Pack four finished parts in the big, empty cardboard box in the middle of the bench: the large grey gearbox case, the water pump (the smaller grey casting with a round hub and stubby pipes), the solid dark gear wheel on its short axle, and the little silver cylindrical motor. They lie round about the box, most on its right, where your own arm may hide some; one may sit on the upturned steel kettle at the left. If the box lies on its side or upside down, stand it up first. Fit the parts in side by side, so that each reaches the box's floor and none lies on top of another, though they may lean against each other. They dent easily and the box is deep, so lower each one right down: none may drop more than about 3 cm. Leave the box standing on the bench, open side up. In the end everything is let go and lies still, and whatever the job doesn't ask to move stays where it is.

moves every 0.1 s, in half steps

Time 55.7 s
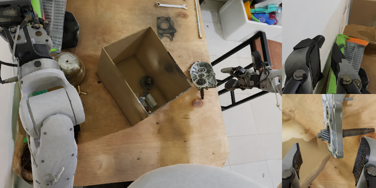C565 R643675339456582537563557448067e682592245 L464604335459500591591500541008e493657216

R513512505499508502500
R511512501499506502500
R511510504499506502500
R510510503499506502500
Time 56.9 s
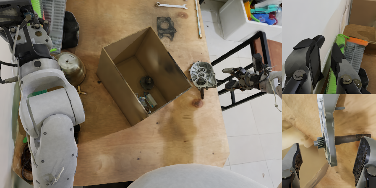C565 R646677340457582539559558444067e682593246 L464604335459500591591500541008e493657216

hold
hold
hold
R489516503
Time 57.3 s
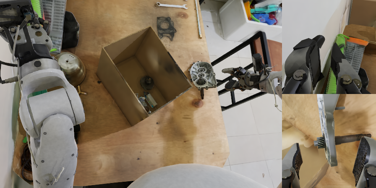C565 R646678340457582539560558444067e682593246 L464604335459500591591500541008e493657216

R478530506500502500500
R464542507
R458550508
R463546509
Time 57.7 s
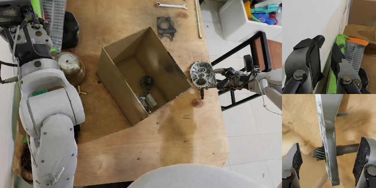C565 R640686343458581540559558444067e680595251 L464604335459500591591500541007e493657216

R468542507
R480526507
R487516502
R495506501500500500460
